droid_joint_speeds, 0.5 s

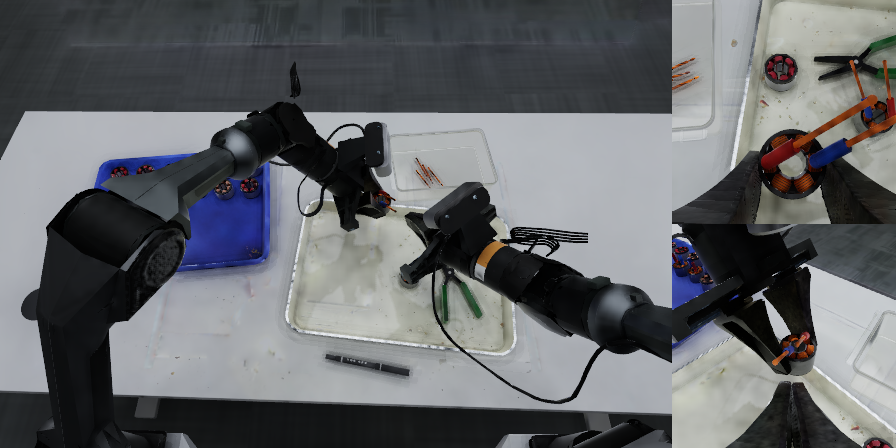R joints 19 83 -23 -32 -34 20, 310 -102 158, 69 57 -45, 63 -77 0, 0. L joints -26 123 -94 -44 54 82, 375 -51 111, -2 -62 -79, -100 1 2, 34. Camera -7 -8 718, 49 3 -87, 1 -100 -3

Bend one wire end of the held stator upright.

[0.04, 0.29, -0.12, 0.18, -0.13, -0.17, 1.00, 0.00, 0.00, 0.00, 0.01, 0.00, 0.00, 1.00]
